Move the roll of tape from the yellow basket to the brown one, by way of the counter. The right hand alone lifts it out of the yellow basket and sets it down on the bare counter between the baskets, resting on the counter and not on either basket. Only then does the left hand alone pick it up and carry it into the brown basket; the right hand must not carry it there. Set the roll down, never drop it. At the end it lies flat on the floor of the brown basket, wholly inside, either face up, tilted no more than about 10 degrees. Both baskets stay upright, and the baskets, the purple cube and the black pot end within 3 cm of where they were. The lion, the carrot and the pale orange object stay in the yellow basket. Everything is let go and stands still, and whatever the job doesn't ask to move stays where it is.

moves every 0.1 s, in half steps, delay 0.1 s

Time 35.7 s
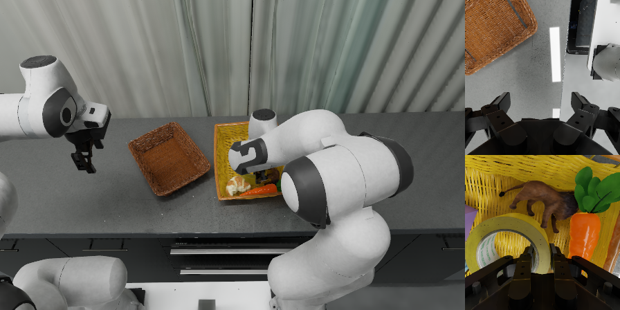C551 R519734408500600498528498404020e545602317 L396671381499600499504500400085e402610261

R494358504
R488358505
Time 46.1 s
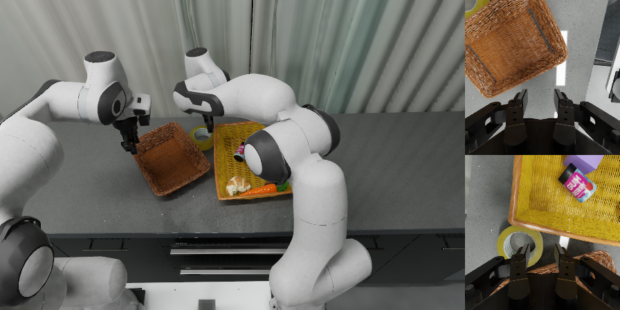C551 R474708453504600501525500403037e530618351 L419682405497600501511502401038e404602286

R549452490497494510540 L570534573496492494500
R563458485497494508540 L576536578496492494500
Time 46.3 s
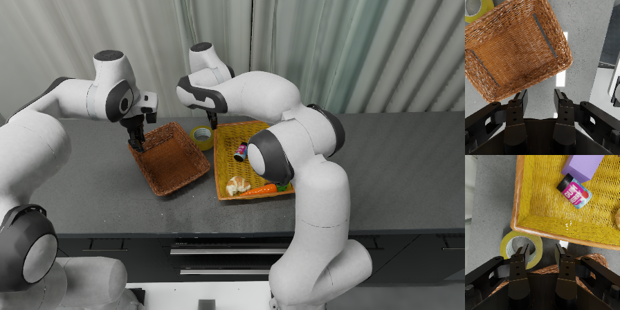C551 R477706453504600501525500403044e531617350 L422684408497600501512501401038e404601290

R551464486497494508535 L565530565496494496500
R555466486497494510522 L566534569496494496500
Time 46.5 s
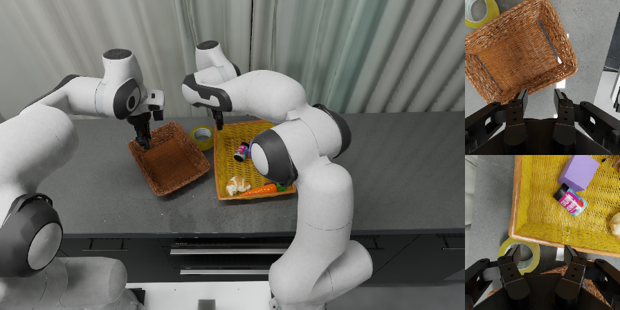C551 R484705453505600501525499403074e534615347 L427686413498600501513501401038e405601296

R557468485499494510511 L566534573498492496500
R565468487499494510500 L571536581498492498500
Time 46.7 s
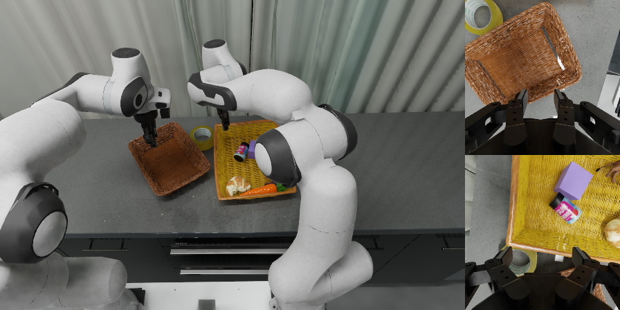C551 R488704452504600500525499403085e535614346 L430687416499600501514501401038e405601300

R549470490501494510500 L557532568498494498500
R552470492501494510500 L560534572496494500500
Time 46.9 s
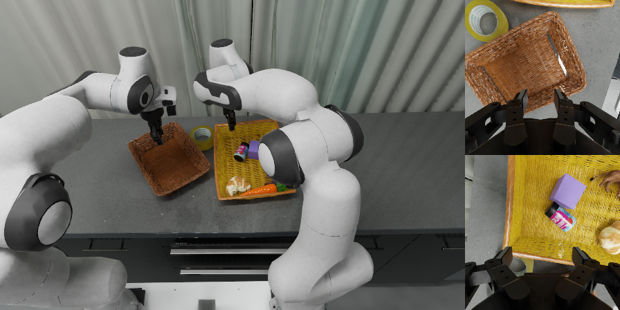C551 R495703451505600499525498403085e537612344 L436690421500600501516501401038e406601307

R554470494501494510500 L558536576498494502500
R562468495503494510500 L565538583498494502500
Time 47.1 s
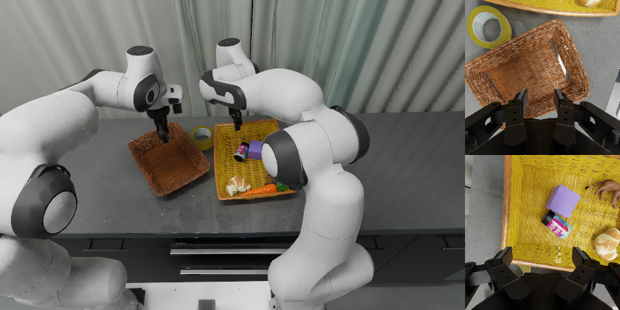C551 R499702450505600499525497403085e538611342 L438691424501600500516500401038e406602311

R546470498503494512500 L556534570498494502500
R546470496503494512500 L558538572498494502500
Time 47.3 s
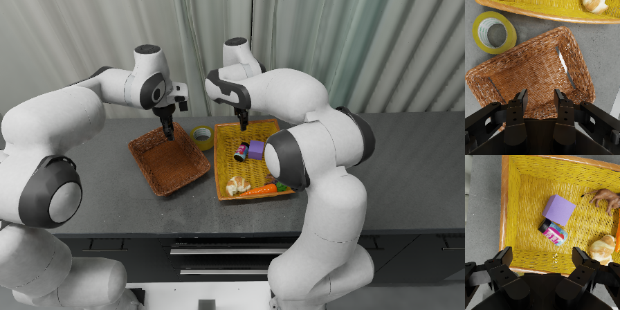C551 R505702450505600498525497403085e540610340 L442693428501600500518500402038e406603316

R548470496503494512500 L560540578498494502500
R556470496503494512500 L567540583500494502500
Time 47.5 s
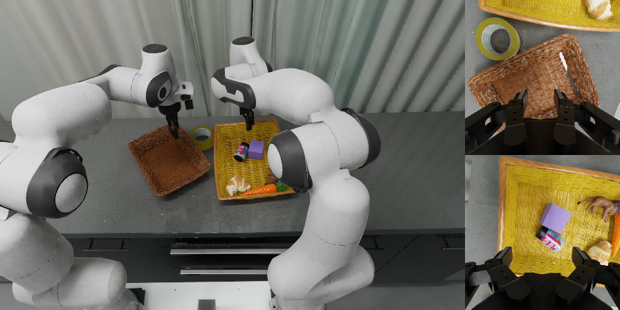C551 R511701449505600498525497403085e542609338 L447695433501600500519500402038e407605323

R540472499503494510500 L556534572500494502500
R536472501505494510500 L556544572500494502500
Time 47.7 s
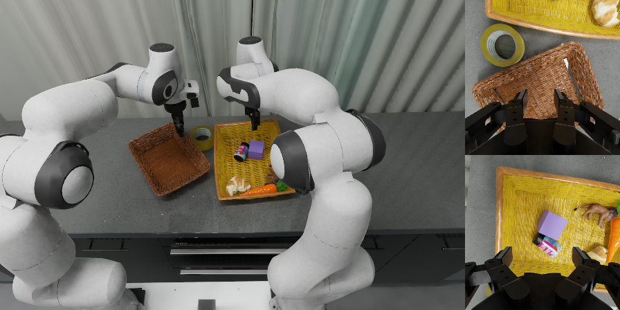C551 R516700448505600498525497403085e543608337 L451697437501600500520500402038e408607328

R528472502505494510500 L556552572500494502500
R528472502505492512500 L560560576500492502500
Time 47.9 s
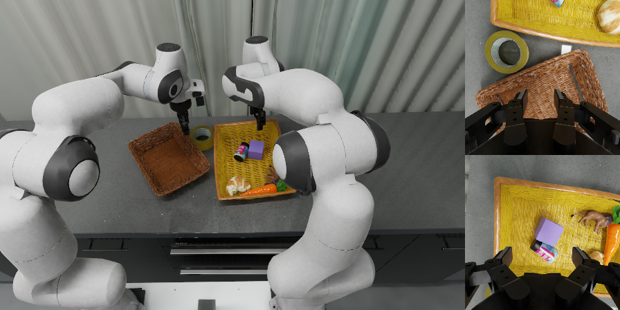C551 R519700448505600498525497403085e543607336 L453699440501600500521500402038e409608331

R518474503505492512500 L551552564500494502500
R514474505505494512500 L545566559500494502500
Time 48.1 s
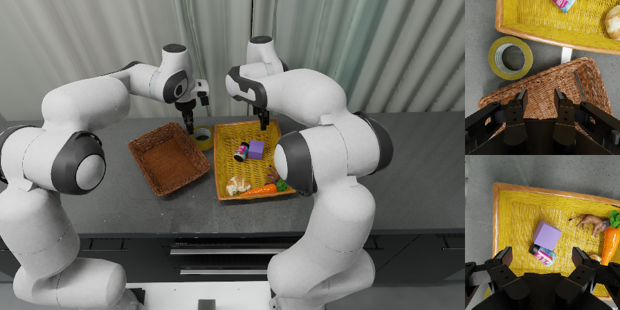C551 R522699447505600498525497403085e544607335 L457702443501600500522500402038e410611336

R508476505505494510500 L540576555500494502500
R504476506505494510500 L536582551500494502500
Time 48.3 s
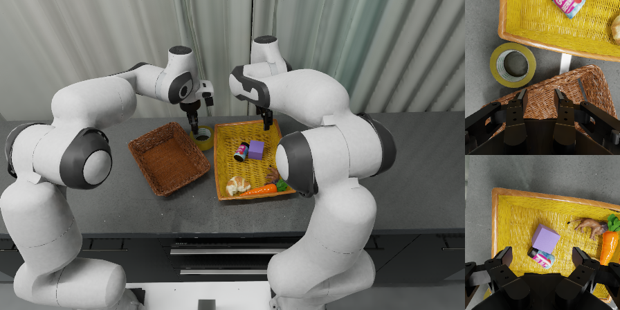C551 R525699447504600498525497403085e545606334 L460708447501600500523499403038e411614342

R499476508505494510500 L530570544500494502500
R493478509505494510500 L523564536500494502500
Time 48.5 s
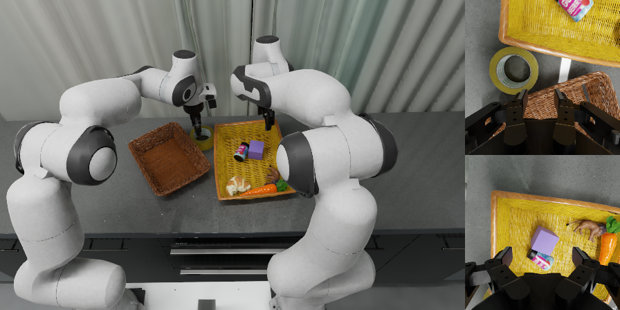C551 R526699447505600498525497403085e545606334 L462712449501600499524499403038e412616344

R489478511505494510500 L514556531502494504500
R487478511505492510500 L510550527502494504500
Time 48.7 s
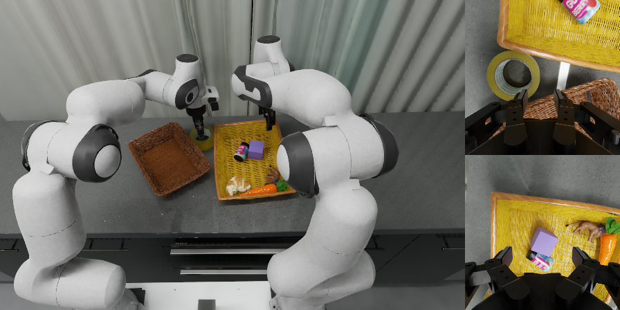C551 R527699447505600498525497403085e545606333 L464716450501600499525498403038e412618347

R487478511505492510500 L510546523502494504500
R487478511505494510500 L510542521502494504500
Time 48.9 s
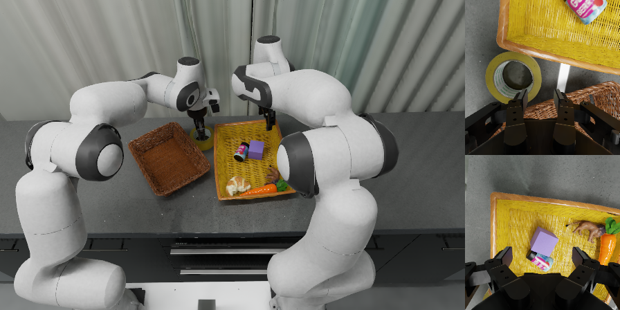C551 R526699447504600498525497403085e545606333 L464719451501600499526498403038e413619349

R489480509503496508500 L508534519502496504500
R492484507502496506500 L508532519502496504500
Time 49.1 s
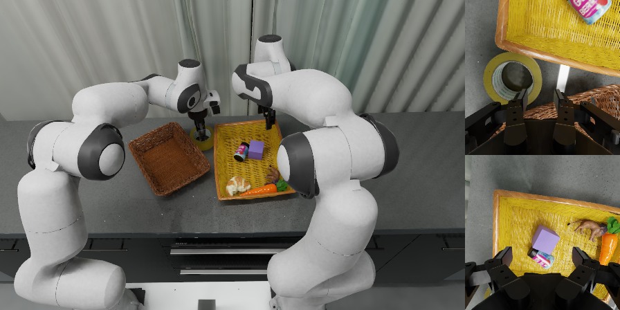C551 R526698447502600499527499404085e545606333 L464721451501600498526498404038e413620349

R494492504 L505530518502494504500
R496496504 L505532518502494504500
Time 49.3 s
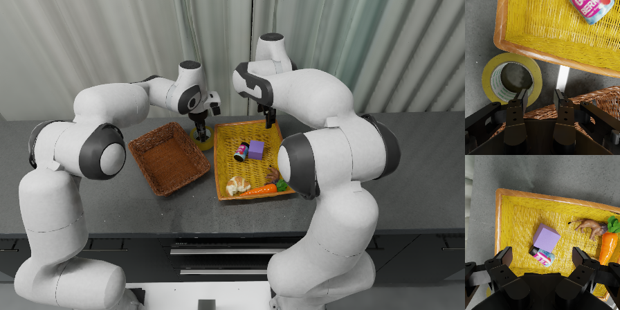C551 R526696447501600500528500404085e545606332 L464722451501600498527498404038e413621350

R496502504 L505534518502494504500
R496502504 L505530518502496502500
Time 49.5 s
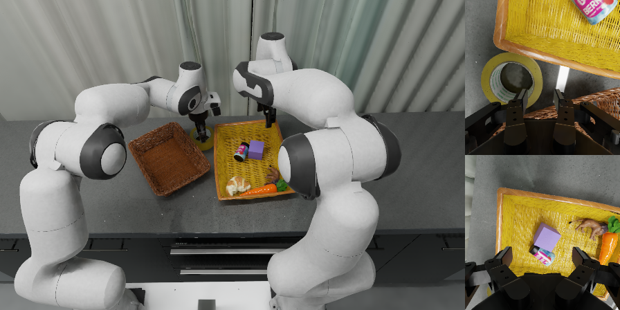C551 R525696448500600500528500404085e545606332 L464723451501600498528498404038e413621350

R498502504 L505526516
R498502504 L503520516
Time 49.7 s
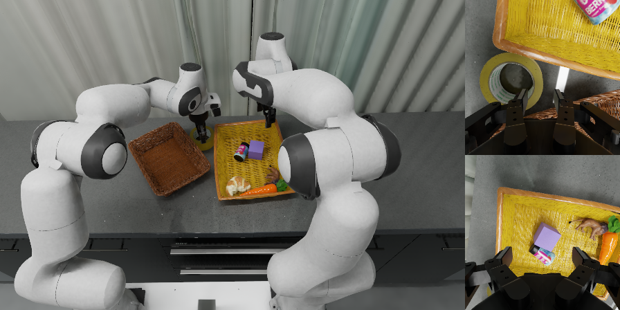C551 R525696448500600500528500404085e545606332 L464725451501600498528498404038e414621351

R500502504 L503516514
R500504504 L503514514
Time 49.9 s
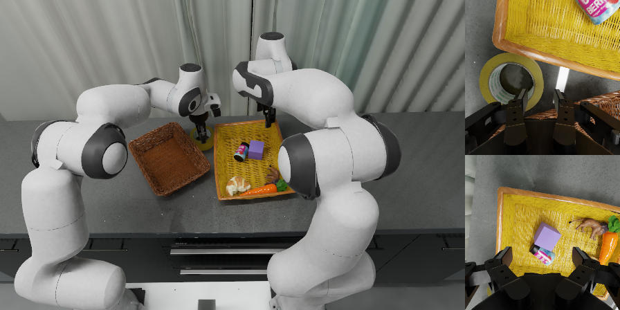C551 R525696448500600500528500404085e545606332 L464725452501600498528498404038e414622351

R500504502 L505514514
R500504502 L505514512
R498504502 L505512510
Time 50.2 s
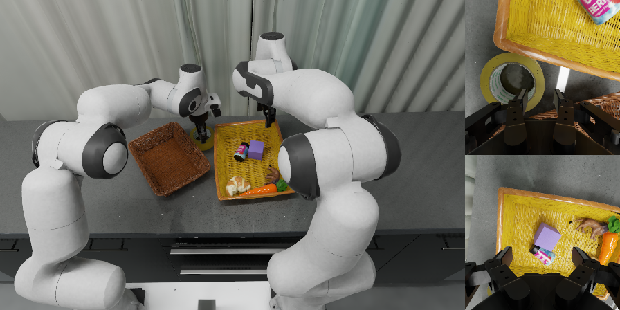C551 R525695448500600500528500404085e545606332 L464726452501600499529499404038e414622352

R498504502 L505506508
R498504502 L500502506
